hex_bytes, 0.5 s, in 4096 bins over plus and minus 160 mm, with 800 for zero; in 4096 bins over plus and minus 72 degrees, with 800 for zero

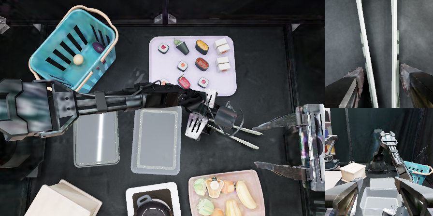R 175 407 4, -100 0 1, 1 -3 100, 55. L 156 681 76, 61 75 -26, -40 0 -92, 32. Camera 707, -1 98 18, 100 1 0

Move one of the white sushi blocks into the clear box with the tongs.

81053B7B89348097F60009F680F5D57F29C97FF6F3
